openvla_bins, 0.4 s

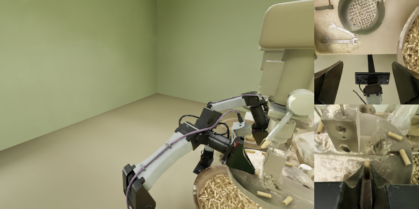R 305 208 469, 83 37 -42, -53 29 -80, 8. L 585 198 822, 38 92 4, -58 28 -76, 87. Camera 799, 0 -93 -36

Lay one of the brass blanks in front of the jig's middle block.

129 129 128 128 128 128 61 128 128 128 128 128 128 255
